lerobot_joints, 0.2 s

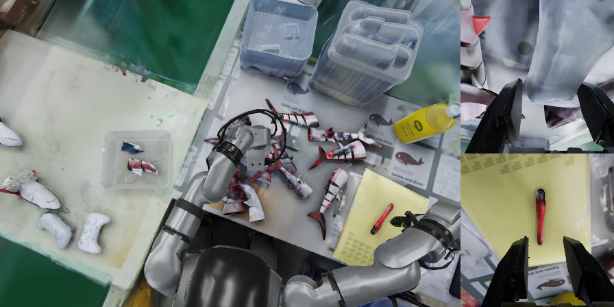R joints -103 -78 141 60 -87 -75 -57, 193 -419 115, 0 1 -100, 48 87 0, 34. L joints -98 3 -112 80 1 -45 -56, 372 0 27, 21 4 -98, -24 97 -1, 52. Camera 149 39 858, 20 2 -98, 19 -98 2
{"right_j1.pos": -103.2, "right_j2.pos": -77.9, "right_j3.pos": 141.2, "right_j4.pos": 60.3, "right_j5.pos": -86.9, "right_j6.pos": -74.6, "right_j7.pos": -56.7, "right_grip.pos": 43, "left_j1.pos": -98.0, "left_j2.pos": 2.6, "left_j3.pos": -111.8, "left_j4.pos": 80.1, "left_j5.pos": 0.6, "left_j6.pos": -45.1, "left_j7.pos": -55.7, "left_grip.pos": 65}

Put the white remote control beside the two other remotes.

{"right_j1.pos": -103.2, "right_j2.pos": -77.9, "right_j3.pos": 141.2, "right_j4.pos": 60.3, "right_j5.pos": -86.9, "right_j6.pos": -74.6, "right_j7.pos": -56.7, "right_grip.pos": 43, "left_j1.pos": -106.0, "left_j2.pos": 12.0, "left_j3.pos": -108.5, "left_j4.pos": 64.4, "left_j5.pos": -3.2, "left_j6.pos": -40.9, "left_j7.pos": -61.8, "left_grip.pos": 15}
